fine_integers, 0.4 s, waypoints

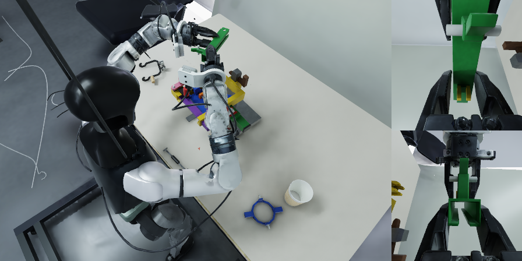R 348 25 361, 61 79 -1, -2 3 100, 26. L 389 57 361, 47 -88 3, 2 -2 -100, 26. Camera -35 -357 824, 34 40 -85, 76 -65 0
34791,2550,36115,5943,18515,18121,2644,38896,5678,36125,-4735,19168,-19717,2625

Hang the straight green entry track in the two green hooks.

34786,2550,36203,5996,18425,18244,0,38930,5692,36123,-4771,19193,-19684,3896
